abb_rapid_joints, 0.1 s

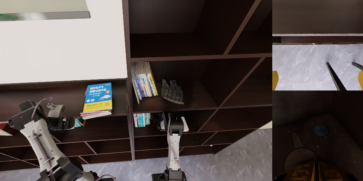R joints -6 137 57 49 -29 81, 513 -189 74, 81 40 -43, -44 -8 -89, 3. L joints 40 90 109 -89 17 37, 271 385 411, 43 -2 -90, 0 -100 2, 94. Camera -65 -19 993, 70 -4 -71, -7 -100 -1
T_ROB_R: MoveAbsJ [-5.8,137.1,57.4,49.4,-28.5,81.0], vmax, fine, tool0;
T_ROB_R: g_MoveTo 2.9;
T_ROB_L: MoveAbsJ [40.2,90.2,108.6,-88.8,17.3,37.1], vmax, fine, tool0;
T_ROB_L: g_MoveTo 94.0;

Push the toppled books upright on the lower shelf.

T_ROB_R: MoveAbsJ [-3.3,136.8,55.9,50.2,-32.3,81.9], vmax, fine, tool0;
